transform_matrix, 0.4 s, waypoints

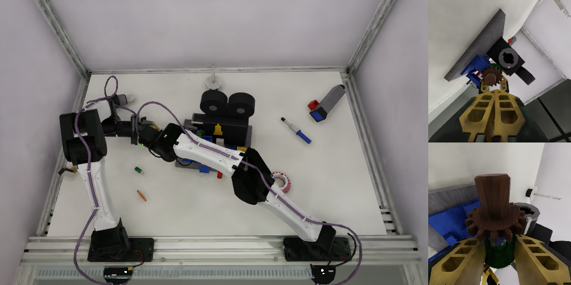R 356 87 96, 67 -29 -69, 68 -13 72, 37. L 386 212 100, 5 -99 -16, 68 -9 73, 0. Camera -159 -4 966, 49 2 -87, 0 -100 -2
right matrix: 0.301 0.682 0.667 0.356 0.947 -0.133 -0.291 0.087 -0.110 0.719 -0.686 0.096; gripper: 0.037
left matrix: 0.732 0.680 0.047 0.386 0.146 -0.089 -0.985 0.212 -0.666 0.728 -0.164 0.100; gripper: 0.000

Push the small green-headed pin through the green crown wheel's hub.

right matrix: 0.270 0.700 0.661 0.326 0.953 -0.095 -0.289 0.089 -0.140 0.708 -0.692 0.120
left matrix: 0.712 0.702 0.006 0.380 0.134 -0.127 -0.983 0.210 -0.689 0.700 -0.185 0.092
